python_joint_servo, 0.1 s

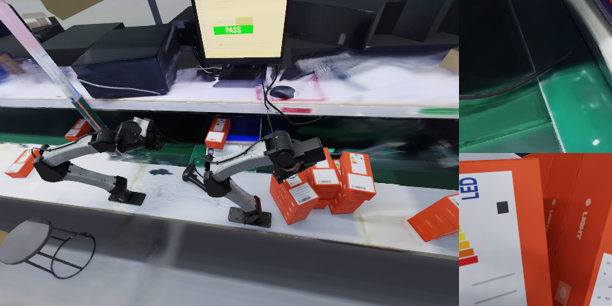R joints -77 62 87 -93 -23 -104, 104 -491 282, 46 -24 -85, 41 -79 45, 98. L joints -62 58 61 -46 -37 -33, 217 138 261, 81 -24 -54, -25 -97 5, 98. Camera -341 -395 905, 60 20 -77, 20 -98 -10
right.servo_j([-1.339, 1.080, 1.510, -1.622, -0.404, -1.815])
right.gripper.move(0.098)
left.servo_j([-1.088, 1.007, 1.062, -0.801, -0.649, -0.570])
left.gripper.move(0.098)

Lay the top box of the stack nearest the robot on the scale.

right.servo_j([-1.317, 1.059, 1.479, -1.640, -0.336, -1.857])
left.servo_j([-1.078, 0.972, 1.003, -0.817, -0.607, -0.517])
